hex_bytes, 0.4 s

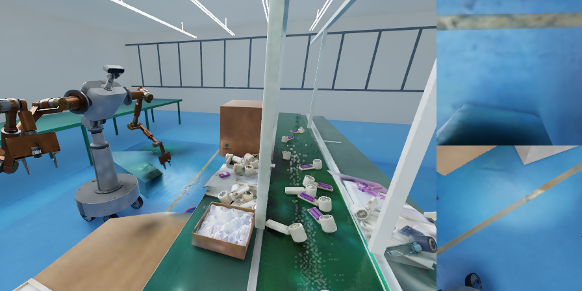R -781 382 753, 18 96 -20, -75 0 -67, 84. L -573 953 1923, 21 98 -7, -31 0 -95, 84. Base. Head 0 31. Camera 614, 0 34 94, 100 0 0

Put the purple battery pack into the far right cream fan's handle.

80080080080080080000B8008008008008008000018BD7D784F800800
